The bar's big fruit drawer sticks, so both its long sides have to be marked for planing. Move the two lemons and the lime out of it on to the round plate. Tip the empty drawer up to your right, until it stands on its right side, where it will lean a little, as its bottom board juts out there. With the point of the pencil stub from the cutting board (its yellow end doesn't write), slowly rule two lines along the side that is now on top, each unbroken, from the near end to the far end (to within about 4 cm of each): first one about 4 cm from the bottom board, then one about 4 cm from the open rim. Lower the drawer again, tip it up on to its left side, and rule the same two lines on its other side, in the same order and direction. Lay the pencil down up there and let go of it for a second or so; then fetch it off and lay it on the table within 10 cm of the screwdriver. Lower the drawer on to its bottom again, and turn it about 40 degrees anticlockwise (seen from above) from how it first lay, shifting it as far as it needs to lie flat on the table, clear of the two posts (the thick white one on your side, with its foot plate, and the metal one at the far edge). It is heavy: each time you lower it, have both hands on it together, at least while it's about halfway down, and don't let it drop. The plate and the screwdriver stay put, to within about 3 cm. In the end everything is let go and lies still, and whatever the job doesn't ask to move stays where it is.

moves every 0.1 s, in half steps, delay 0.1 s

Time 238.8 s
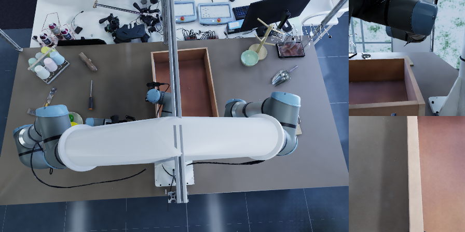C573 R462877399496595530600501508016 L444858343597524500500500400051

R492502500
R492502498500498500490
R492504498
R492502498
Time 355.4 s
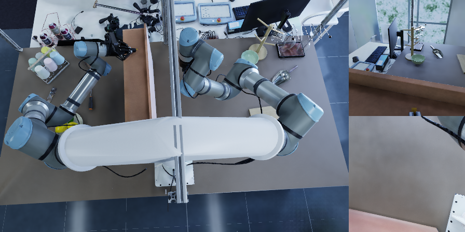C573 R510773392500600500530500405048 L438798447583548529534500406006

L494494546502498496495
L494494548
L496494542502496496495
L496494544
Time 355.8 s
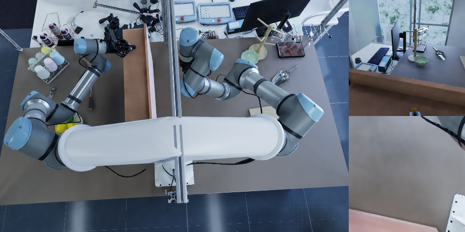C573 R510773392500600500530500405048 L438798452583547530534500406006

L496496544
L496496546
L496496542502498498495
L496496544502496496495
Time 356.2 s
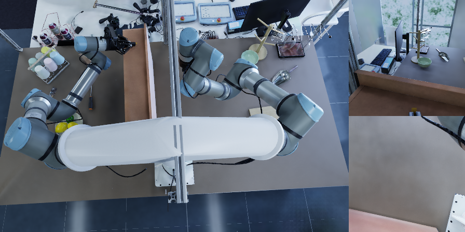C573 R510773392500600500530500405048 L437798457583546531535500406006

L494496544
L494494548
L494494542
L494494544502496498495
